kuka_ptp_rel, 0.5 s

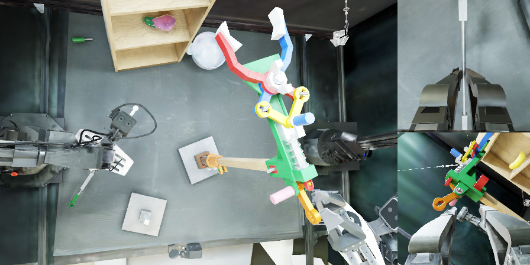R joints 48 -10 16 72 -93 -27, -95 -103 480, 63 71 31, 58 -17 -79, 28. L joints -4 -20 54 4 52 -64, -10 262 63, 5 -6 -100, 55 83 -2, 4. Camera -4 200 850, 6 -26 -96, -1 -97 26

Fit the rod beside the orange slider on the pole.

R: PTP_REL {A1 -6.89, A2 -5.69, A3 14.78, A4 -18.90, A5 17.12, A6 -17.24}
R: GRIP(29.2)
L: PTP_REL {A1 -10.45, A2 -5.56, A3 -3.87, A4 11.06, A5 -10.19, A6 7.83}
L: GRIP(0.0)
